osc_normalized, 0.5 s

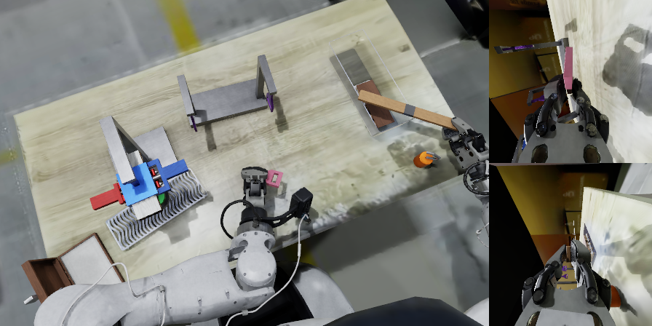R 315 -609 88, 100 -5 -1, -1 1 -100, 8. L 396 -118 79, 83 -38 -41, -37 17 -91, 8. Camera 219 -15 908, 24 -11 -96, -40 -91 0

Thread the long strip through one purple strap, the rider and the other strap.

[0.282, 0.123, 0.261, 0.003, -0.008, 0.312, 1.00, 0.192, -0.009, 0.194, -0.036, -0.003, 0.063, 1.00]
